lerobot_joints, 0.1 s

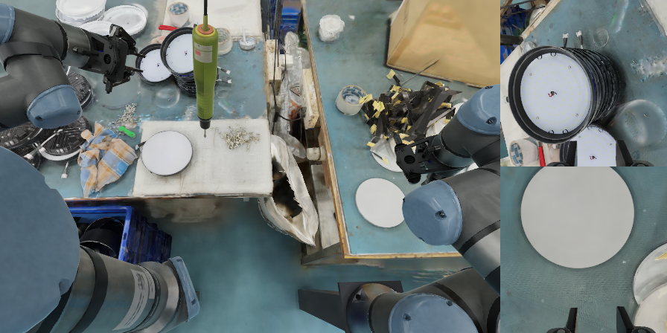R joints -74 -64 -139 -69 73 -81, 316 -433 139, 5 -29 -96, 99 13 2, 34. L joints -64 -95 -118 -32 56 134, 617 287 220, 56 -35 -75, -69 32 -65, 34. Camera 86 14 718, 41 -2 -91, -2 -100 1
{"right_j1.pos": -73.8, "right_j2.pos": -64.0, "right_j3.pos": -138.9, "right_j4.pos": -68.8, "right_j5.pos": 72.9, "right_j6.pos": -81.2, "right_grip.pos": 39, "left_j1.pos": -64.3, "left_j2.pos": -94.7, "left_j3.pos": -118.1, "left_j4.pos": -32.1, "left_j5.pos": 56.2, "left_j6.pos": 134.2, "left_grip.pos": 39}

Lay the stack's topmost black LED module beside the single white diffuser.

{"right_j1.pos": -73.3, "right_j2.pos": -64.4, "right_j3.pos": -140.0, "right_j4.pos": -67.9, "right_j5.pos": 72.1, "right_j6.pos": -83.3, "right_grip.pos": 39, "left_j1.pos": -66.8, "left_j2.pos": -103.4, "left_j3.pos": -112.2, "left_j4.pos": -32.1, "left_j5.pos": 55.2, "left_j6.pos": 151.6, "left_grip.pos": 39}
